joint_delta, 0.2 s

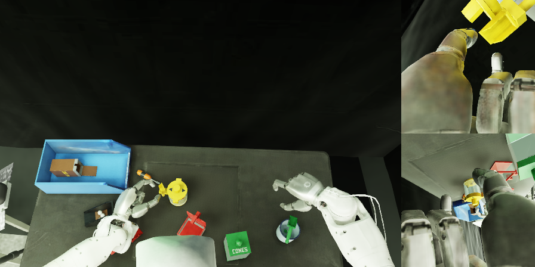R joints 133 -84 -52 97 -105 -4 29, 421 -320 199, 9 32 -94, -93 -32 -20, 44, tips -56 -68 198, -53 -121 197, -28 -80 96, -7 -84 89, 10 -90 78. L joints 34 -50 23 96 -68 -42 4, 459 120 119, 43 -82 -37, 88 47 -2, 35, tips -45 72 196, -43 115 195, -26 77 97, -6 78 93, 13 85 83. Camera 68 -38 1311, 47 0 -88, 1 -100 1

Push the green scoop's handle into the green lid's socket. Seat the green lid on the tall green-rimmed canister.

R500506493479427459568502t500499500i500501500 L522449491578469531456503t500500500i500500500r500500500
